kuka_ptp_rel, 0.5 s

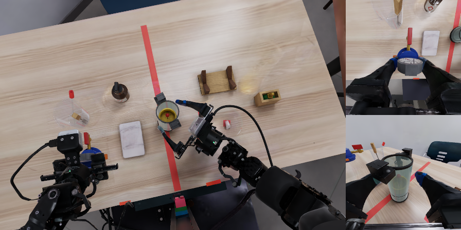R joints 9 18 -47 46 13 9 46, 295 -10 93, 72 69 -7, 69 -72 2, 78. L joints 12 -57 25 116 -52 32 45, 224 208 115, 43 -2 -90, -5 -100 0, 44. Camera 148 15 779, 21 -5 -98, -21 -98 1

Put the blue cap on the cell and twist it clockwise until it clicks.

R: PTP_REL {A1 -0.23, A2 0.25, A3 0.22, A4 0.71, A5 0.24, A6 0.23, A7 -0.71}
R: GRIP(36.8)
L: PTP_REL {A1 -15.42, A2 8.56, A3 7.81, A4 6.06, A5 13.21, A6 1.28, A7 19.41}
L: GRIP(0.0)
